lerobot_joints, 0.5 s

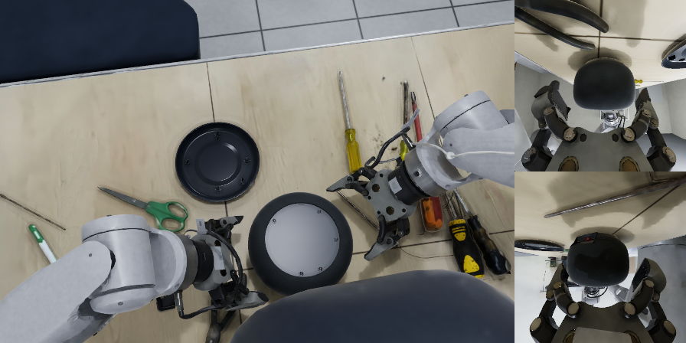R joints 49 -55 -70 -105 144 43 25, 326 -120 67, -23 64 -73, -94 -35 -1, 120. L joints 43 -40 -41 -129 -159 22 66, 292 43 77, 4 -62 -79, 100 8 -1, 120. Camera 176 47 856, 31 -4 -95, -14 -99 0
{"right_j1.pos": 49.1, "right_j2.pos": -55.0, "right_j3.pos": -70.2, "right_j4.pos": -105.3, "right_j5.pos": 143.7, "right_j6.pos": 42.6, "right_j7.pos": 25.0, "right_grip.pos": 99, "left_j1.pos": 43.4, "left_j2.pos": -39.6, "left_j3.pos": -41.1, "left_j4.pos": -128.8, "left_j5.pos": -159.5, "left_j6.pos": 22.3, "left_j7.pos": 66.4, "left_grip.pos": 100}

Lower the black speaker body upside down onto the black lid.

{"right_j1.pos": 59.0, "right_j2.pos": -55.0, "right_j3.pos": -73.9, "right_j4.pos": -104.8, "right_j5.pos": 143.1, "right_j6.pos": 49.3, "right_j7.pos": 30.0, "right_grip.pos": 100, "left_j1.pos": 37.8, "left_j2.pos": -35.3, "left_j3.pos": -46.6, "left_j4.pos": -131.7, "left_j5.pos": -171.2, "left_j6.pos": 21.3, "left_j7.pos": 70.8, "left_grip.pos": 100}
